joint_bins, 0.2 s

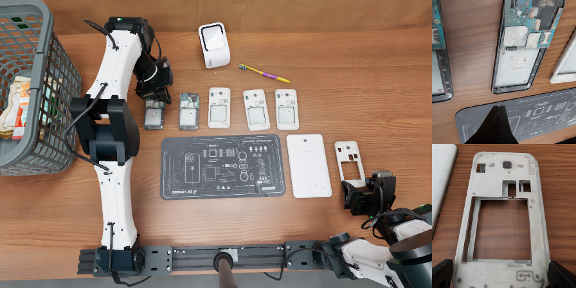R joints -68 85 13 -1 -49 -63, 184 -378 21, 78 6 -63, 4 -100 -5, 69. L joints -3 147 136 -92 21 -8, 438 162 83, -22 -34 -91, 14 -94 32, 0. Camera 63 32 783, 32 -1 -95, -3 -100 0

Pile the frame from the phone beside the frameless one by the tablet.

129 131 128 132 129 130 143 128 129 131 125 128 128 0
